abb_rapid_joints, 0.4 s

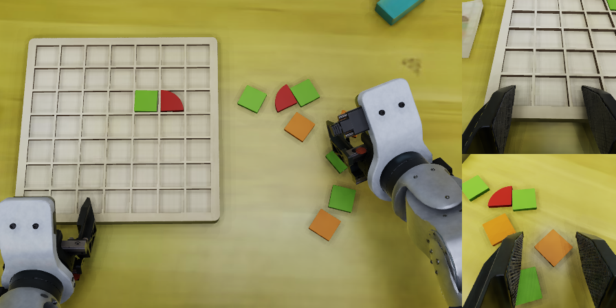R joints -23 -34 11 -3 33 44 8, 357 -144 29, 73 33 -59, 40 -92 -1, 41. L joints 5 47 -26 -29 -52 18 41, 263 164 16, 84 1 -55, 2 -100 1, 53. Camera 100 -19 705, 31 0 -95, 1 -100 0
T_ROB_R: MoveAbsJ [-23.5,-33.9,11.2,-2.7,33.4,43.8,7.5], vmax, fine, tool0;
T_ROB_R: g_MoveTo 40.8;
T_ROB_L: MoveAbsJ [4.5,46.7,-26.4,-29.1,-52.0,17.6,40.5], vmax, fine, tool0;
T_ROB_L: g_MoveTo 53.2;

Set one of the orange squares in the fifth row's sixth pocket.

T_ROB_R: MoveAbsJ [-22.6,-33.3,12.2,2.2,31.1,38.5,9.2], vmax, fine, tool0;
T_ROB_R: g_MoveTo 41.2;
T_ROB_L: MoveAbsJ [5.3,47.1,-27.6,-28.3,-52.8,19.3,40.3], vmax, fine, tool0;
T_ROB_L: g_MoveTo 52.4;
